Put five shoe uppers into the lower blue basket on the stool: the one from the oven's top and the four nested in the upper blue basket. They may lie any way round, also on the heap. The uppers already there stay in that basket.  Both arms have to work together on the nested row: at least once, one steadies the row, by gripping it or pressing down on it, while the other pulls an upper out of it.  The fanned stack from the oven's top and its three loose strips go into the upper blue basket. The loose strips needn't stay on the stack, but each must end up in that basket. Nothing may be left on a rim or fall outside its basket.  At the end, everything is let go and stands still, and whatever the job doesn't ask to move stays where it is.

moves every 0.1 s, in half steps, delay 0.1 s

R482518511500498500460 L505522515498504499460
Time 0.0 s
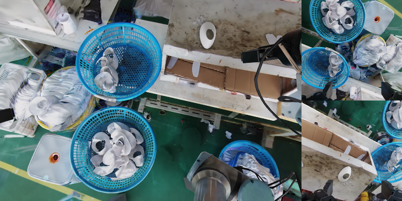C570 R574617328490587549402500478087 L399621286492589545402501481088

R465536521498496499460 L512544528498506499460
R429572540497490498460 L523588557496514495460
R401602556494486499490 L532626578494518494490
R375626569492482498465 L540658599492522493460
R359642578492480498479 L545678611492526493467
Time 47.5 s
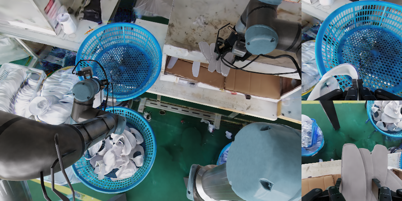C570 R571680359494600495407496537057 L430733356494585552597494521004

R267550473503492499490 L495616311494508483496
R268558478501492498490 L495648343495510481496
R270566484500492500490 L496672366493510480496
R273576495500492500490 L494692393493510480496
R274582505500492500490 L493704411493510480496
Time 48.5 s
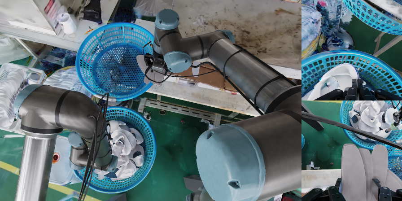C570 R507701360495600496404496527057 L429783322515587546596477514004

R318638573505464499490 L496666475497502494496
R330646585505464499490 L497632485
R338652594505462499490 L498608492
R348656602505464499490 L499572495
R353660608504464500490 L499544497
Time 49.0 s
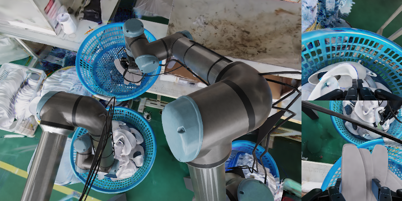C570 R479722372496600498400496509058 L429807318519588545596473513004

R357662609504464500490 L498524499
R359662610504464500490 L498512499
R362664608505460499490 L498506499
R365666607505458499490
R389676586505468499490
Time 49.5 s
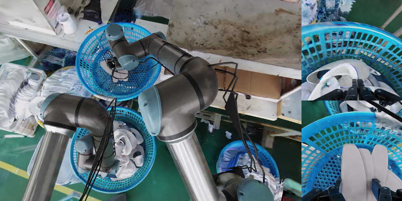C570 R455748391496600500401496487058 L429812318519588545595473513004

R413688568503478499490
R444678542501488498490
R468666523500494500490
R485638510
R494614503
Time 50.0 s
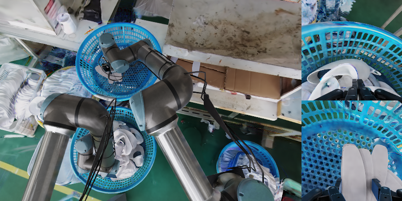C570 R445773399496600501402496478058 L429812318519588545595473513004

R498580499
R500550500
R501530498
R501516498
R501508498
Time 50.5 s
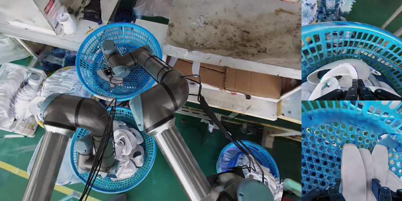C570 R444782399496600501403496478058 L429812318519588545596473513004

R501506498
hold
hold
hold
hold
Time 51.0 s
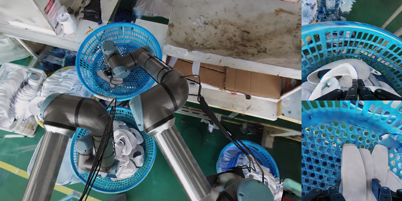C570 R445783399496600501403496478058 L429812318519588545596473513004

hold
R500498500500500500514 L500500500502500501524
R500498500500500500514 L500500500500500500524
R500498500500500500514 L500500500500500500524
R500498500500500500514 L501500498500500500524
R500498500500500500512 L501500498500500500519
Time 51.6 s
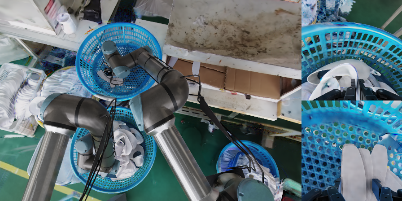C570 R445783399496600501403496478066 L429811318519587545596473513017

hold
hold
hold
hold
hold
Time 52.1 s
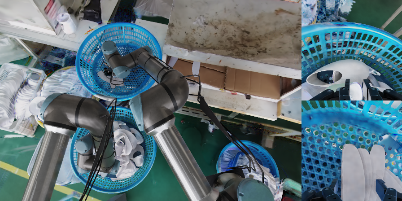C570 R445783399496600501403496478071 L429811318519587545596473513028

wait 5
R500472500 L493472501
R500444500 L485446498
R500396500 L480396498
R500356500 L478356499
R500324500 L484322500
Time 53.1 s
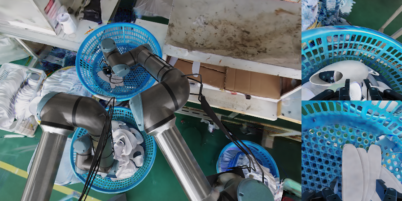C570 R444775399496600501403496478071 L427804318518588545596473513028

R500302500 L488300500
R500322500 L494320499
R501346498 L497344498
R501394498 L497392498
R501434498 L498432499
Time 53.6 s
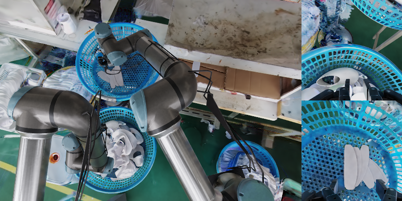C570 R444751399496600501403496478071 L426780318518588545596473513028

R501466498 L498462499
R501484498 L500482500
R500492500 L500490500
L499494502
hold
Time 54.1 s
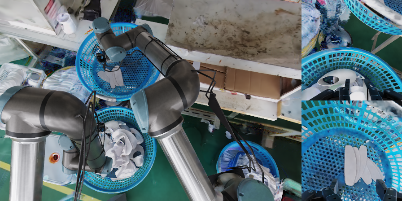C570 R445744399496600501403496478071 L426773317518587545596473513028

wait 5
R500504500
R501504498
R501504498
R501504498
R501504498
hold
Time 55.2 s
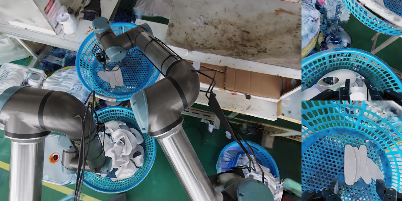C570 R444744399496600501403496478071 L426773318519587545596473513028

hold
hold
hold
hold
hold
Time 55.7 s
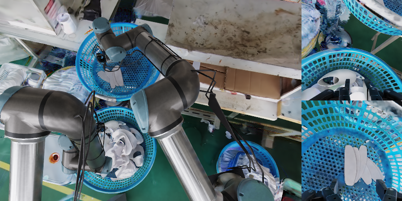C570 R444745399496600501403496478071 L426773318519587545596473513028

hold
hold
hold
hold
hold
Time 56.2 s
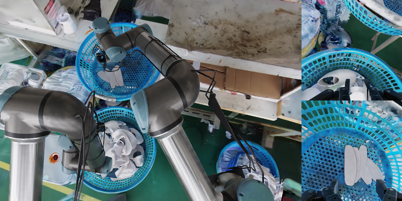C570 R444745399496600501403496478071 L426773318519587545596473513028

done
